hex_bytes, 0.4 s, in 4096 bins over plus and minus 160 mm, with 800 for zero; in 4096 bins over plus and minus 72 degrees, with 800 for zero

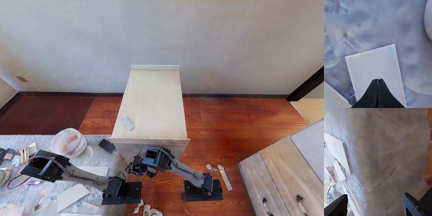R -214 998 207, -77 63 0, 63 77 -3, 59. L -655 956 195, -23 95 19, 24 -14 96, 0. Camera 1046, 2 78 63, 100 -2 0

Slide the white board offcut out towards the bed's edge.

7FA8078038028037FC5878017FB805800800800FFF
